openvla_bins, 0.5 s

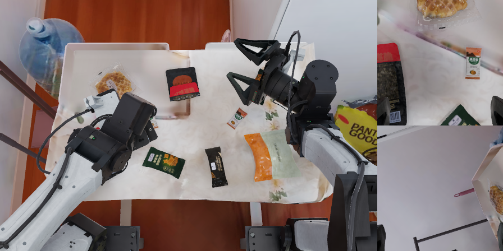R 104 -139 751, -77 -55 31, -7 56 82, 97. L -146 15 793, -10 -15 98, 91 -41 3, 90. Camera 864, -1 -32 -95

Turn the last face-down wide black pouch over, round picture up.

128 128 128 128 128 128 255 94 151 115 126 122 117 255
